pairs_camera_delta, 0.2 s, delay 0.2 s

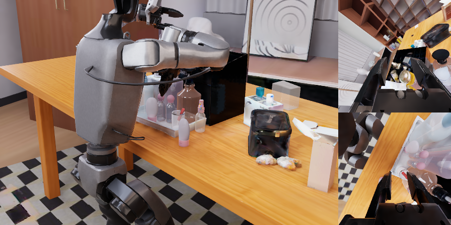R -15 -69 1285, -21 83 52, 31 -45 84, 33. L 31 -309 1390, 97 22 -8, -23 89 -40, 50. Camera 530, 1 -94 -35

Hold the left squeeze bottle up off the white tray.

R: position x=-21 y=-9 z=+40 rotation rx=+0.2 ry=-4.8 rz=-8.0 grip=-1 | L: position x=+0 y=-1 z=+9 rotation rx=-0.2 ry=-2.1 rz=-0.5
